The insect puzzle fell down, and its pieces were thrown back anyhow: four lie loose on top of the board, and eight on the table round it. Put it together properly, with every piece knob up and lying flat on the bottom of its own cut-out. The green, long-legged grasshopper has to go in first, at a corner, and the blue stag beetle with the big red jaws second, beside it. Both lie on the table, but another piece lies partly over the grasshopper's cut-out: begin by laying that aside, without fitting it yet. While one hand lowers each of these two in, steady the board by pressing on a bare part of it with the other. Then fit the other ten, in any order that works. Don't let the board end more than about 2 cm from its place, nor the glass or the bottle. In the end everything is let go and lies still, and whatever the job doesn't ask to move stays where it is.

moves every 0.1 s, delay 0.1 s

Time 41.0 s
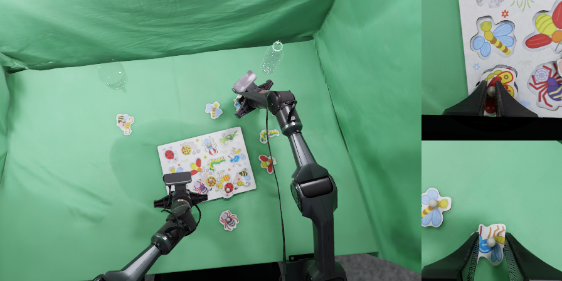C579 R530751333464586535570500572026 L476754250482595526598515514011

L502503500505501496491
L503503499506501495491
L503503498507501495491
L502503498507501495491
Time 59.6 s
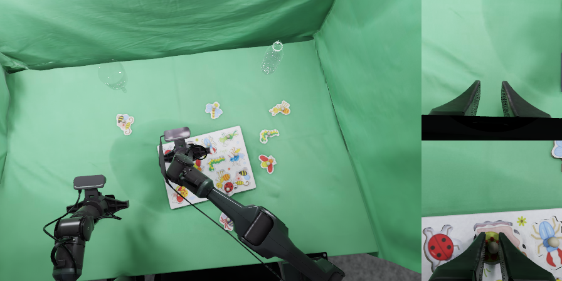C579 R482755289502591541598491517011 L425730246497597524600501509028

R499501504505500505490
R499501504505500505490
R499501503505500505490
R499501503505500505490
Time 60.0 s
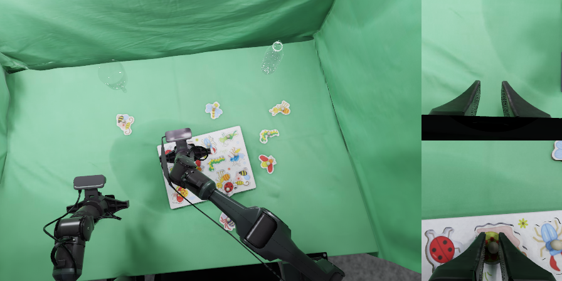C579 R482755289498589545599495516011 L425730246497597524600501509028

R499501502505500505490
R499501501505499505490
R499500501504499504490
R500500501502499502490
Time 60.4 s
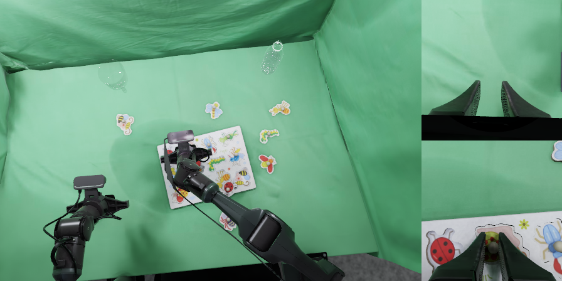C579 R482756290493587549599499516011 L425730246497597524600501509028

hold
hold
hold
R500500500501500501517
R500501499501500501517
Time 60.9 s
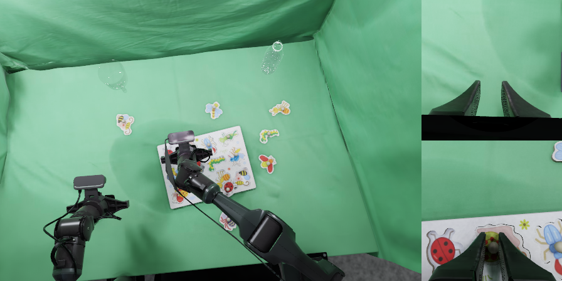C579 R482756289492587549599500517015 L425730246497597524600501509028

R500500499501500500512
hold
R500494499
R500489499
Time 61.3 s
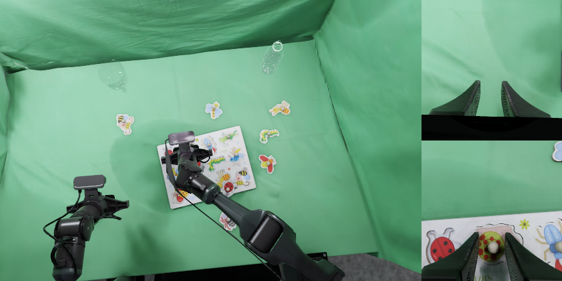C579 R482756289492586550599500516027 L425730246497597524600501509028

R502478502501500501500
R503466506502500503500
R516465526503500503500
R529471545503501502500
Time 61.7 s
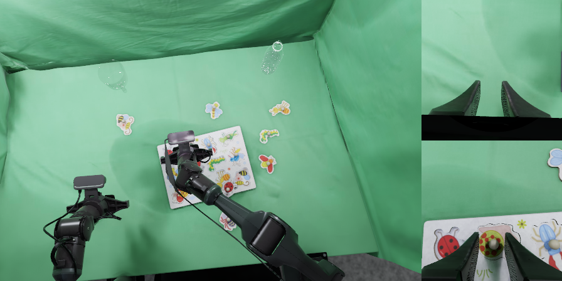C579 R482751290490586550598501517027 L425730246497597524600501509028

R542481563503502501500
R547487570504501500500
R546494569505499500500
R543498567505498500500
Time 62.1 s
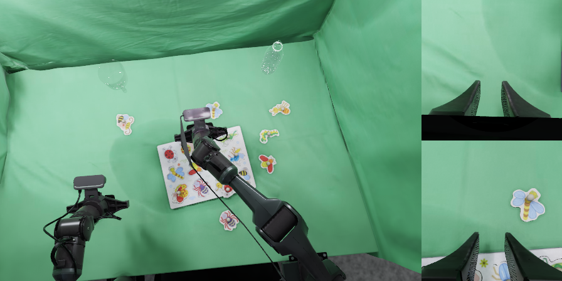C579 R497745311491584553599501516027 L425730246497597524600501509028

R534501555505498500500
R526502544504498500500
R511506524503498500500
R499509510
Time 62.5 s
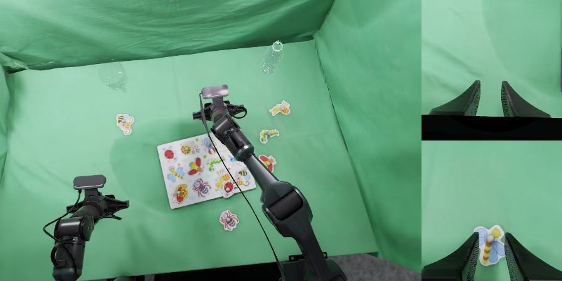C579 R508748327491583556599500516027 L425730246497597524600501509028

R492507502
R491505500
R494501501
R496499502
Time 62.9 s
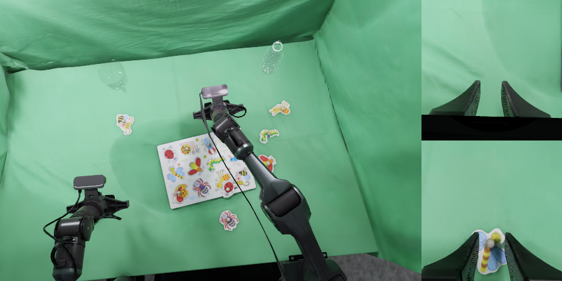C579 R507751326490582556598500518027 L425730246497597524600501509028

R498498502
R499498502
R499497502
R499497502
R498497502
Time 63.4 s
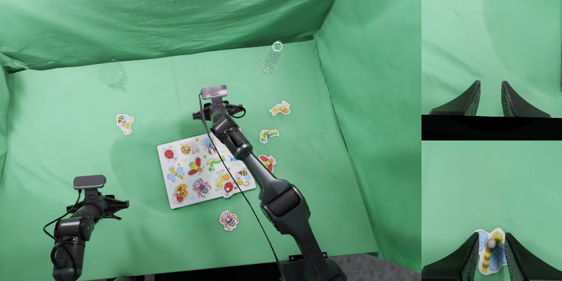C579 R506752326490583556598500518027 L425730246497597524600501509028

R498496503
R498496503
R498496503
R498495503
R498495503
R499496502
R499496502
R499496502
R498501501
R498506501
R498509500
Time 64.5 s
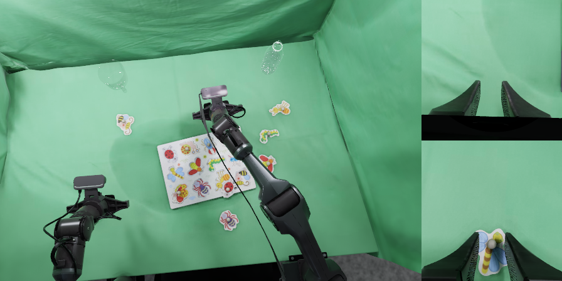C579 R506752327490582556598500518027 L425730246497597524600501509028

R499512499500501500500
R499511500
R499509500
R499508500
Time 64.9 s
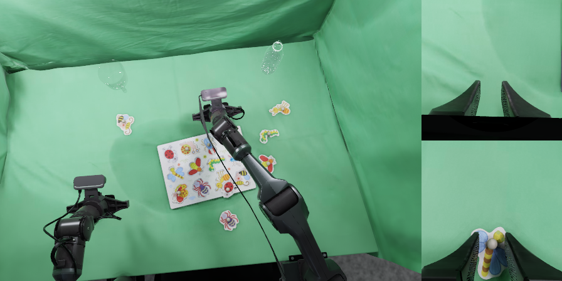C579 R506756326491582556599500517027 L425730246497597524600501509028

R499507500
R500505500501499500473
R500505499501499500473
R500503499500500500487
